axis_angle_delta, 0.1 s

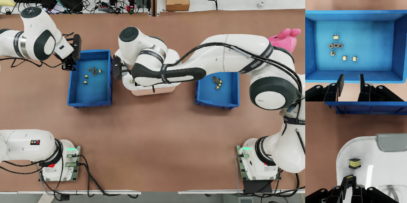R 344 100 185, 0 -1 -100, 99 11 0, 15. L 418 439 212, -1 0 -100, -100 -6 1, 34. Camera -87 23 1040, 35 0 -94, 0 -100 -1

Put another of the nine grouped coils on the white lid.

right position: 0.5 0.6 -0.8; rotation: 0.99 0.07 -0.11 0.5; gripper: 3.2
left position: 0.0 0.0 0.0; rotation: -0.50 0.80 -0.34 0.1; gripper: 3.3
